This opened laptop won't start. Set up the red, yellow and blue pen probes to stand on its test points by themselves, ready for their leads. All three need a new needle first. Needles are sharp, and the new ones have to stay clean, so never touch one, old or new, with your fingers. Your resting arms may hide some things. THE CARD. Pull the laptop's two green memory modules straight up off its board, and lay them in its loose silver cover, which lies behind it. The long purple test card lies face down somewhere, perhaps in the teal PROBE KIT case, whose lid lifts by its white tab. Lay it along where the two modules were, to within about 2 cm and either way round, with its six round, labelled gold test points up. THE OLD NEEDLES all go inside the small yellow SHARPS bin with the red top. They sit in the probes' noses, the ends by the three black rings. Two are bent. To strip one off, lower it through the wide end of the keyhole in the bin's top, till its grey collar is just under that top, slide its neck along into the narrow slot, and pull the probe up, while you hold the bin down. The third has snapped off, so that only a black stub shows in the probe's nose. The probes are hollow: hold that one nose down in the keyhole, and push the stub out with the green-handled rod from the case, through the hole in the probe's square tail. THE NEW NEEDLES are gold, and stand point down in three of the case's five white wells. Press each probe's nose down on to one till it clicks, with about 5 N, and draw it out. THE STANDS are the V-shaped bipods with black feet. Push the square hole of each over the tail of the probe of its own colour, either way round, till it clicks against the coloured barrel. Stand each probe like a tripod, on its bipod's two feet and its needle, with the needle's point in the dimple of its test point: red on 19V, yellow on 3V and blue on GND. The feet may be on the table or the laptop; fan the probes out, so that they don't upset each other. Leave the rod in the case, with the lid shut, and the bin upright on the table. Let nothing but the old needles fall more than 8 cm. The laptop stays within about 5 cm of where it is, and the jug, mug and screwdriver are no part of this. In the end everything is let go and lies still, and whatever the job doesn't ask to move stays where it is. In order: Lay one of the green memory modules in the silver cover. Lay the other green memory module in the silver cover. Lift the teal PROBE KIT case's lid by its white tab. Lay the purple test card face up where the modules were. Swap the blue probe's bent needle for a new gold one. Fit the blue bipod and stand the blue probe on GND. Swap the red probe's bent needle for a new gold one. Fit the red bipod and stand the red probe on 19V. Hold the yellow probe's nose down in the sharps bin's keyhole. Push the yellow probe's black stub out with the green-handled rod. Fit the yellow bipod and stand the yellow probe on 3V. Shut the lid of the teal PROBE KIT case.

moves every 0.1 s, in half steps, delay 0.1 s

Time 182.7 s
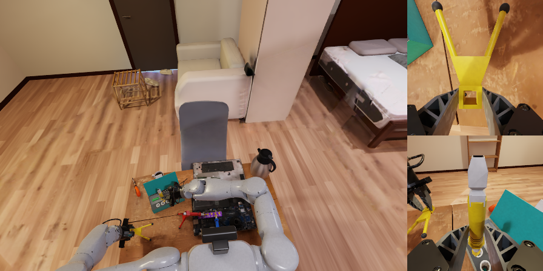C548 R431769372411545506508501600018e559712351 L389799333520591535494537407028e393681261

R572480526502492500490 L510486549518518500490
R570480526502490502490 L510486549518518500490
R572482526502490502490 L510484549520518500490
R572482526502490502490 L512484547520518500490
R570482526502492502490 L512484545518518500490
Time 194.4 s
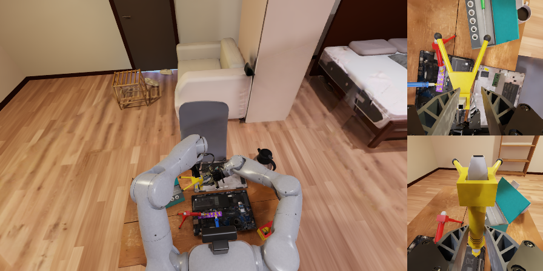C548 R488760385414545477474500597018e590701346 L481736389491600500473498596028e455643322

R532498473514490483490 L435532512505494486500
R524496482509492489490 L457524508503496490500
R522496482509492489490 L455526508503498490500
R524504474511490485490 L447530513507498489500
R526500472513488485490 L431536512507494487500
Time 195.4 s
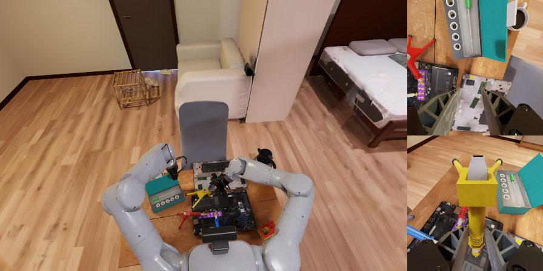C548 R500764371434570473456493589018e597690343 L454749396511599510468494595028e430651320

R510502481509492489490 L453524510505496490500
R510508475511490485490 L444528515507496489500
R509510469514488483490 L432534516507494487500
R504506476509490489490 L453524512505496490500
R498508476509490489490 L451524512505496492500
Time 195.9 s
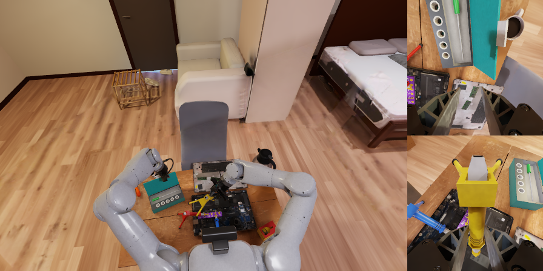C548 R503767364446580475447491585018e597685342 L441756399521597516465492593028e421658318

R498514472511490485490 L444528515507498489500
R495514463511486485490 L431536514507496487500
R496510476509490489490 L451526510505496492500
R492512475509490489490 L451526510503496492500
R489518469511488485490 L446528515505496488500
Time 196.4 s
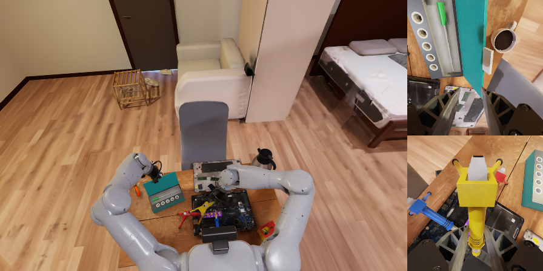C548 R503771358458588478440491579018e594682343 L428762402529593521463490592028e415666318

R483522460512486483490 L432534516507494487500
R486514473509490489490 L455524510505496490500
R481520468511488485490 L478512504
R473532460516484477490
R474526456512484483490 L502498502
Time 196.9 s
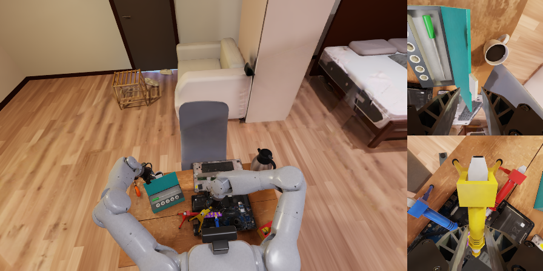C548 R499777350473595485432492573018e584680347 L418768404534590525460490591028e412674319

R472528457509484485490 L504498502
R466534457514484479490 L504498502
R466532457512484481490
R473538468507486489490
R481546482507492491490
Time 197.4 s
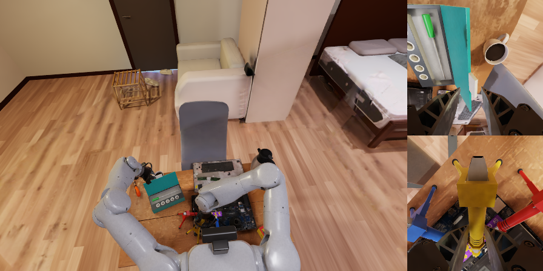C548 R492785340490599493422497563018e565680351 L418767405535590525459490591028e412674319

R489546485505494490490
R491536487505494492490
R493524493502496496490
R500516502
R507510511
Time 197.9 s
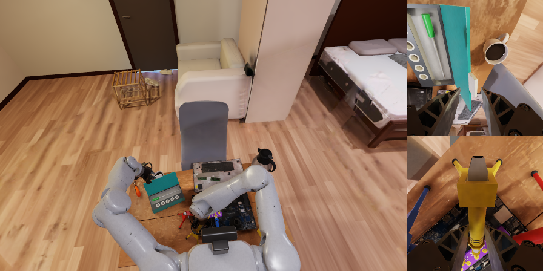C548 R490793338497600496419500559018e555685352 L418767405535590525459490591028e412674319

R509508513
R505504508
R503504508
R503504508
R505506510
